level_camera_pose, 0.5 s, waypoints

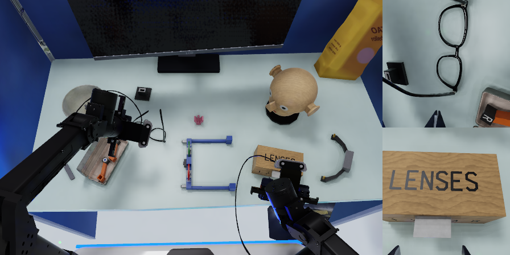R 256 792 235, 14 72 68, 98 0 -20, 53. L -191 755 399, 21 87 45, -23 49 -84, 0. Camera 864, 0 89 46, 100 0 0
R564698309514572568598500480053 L452689350521587545477549416000

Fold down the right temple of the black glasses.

R564698309514572568598500480054 L447690356520581554472558424000
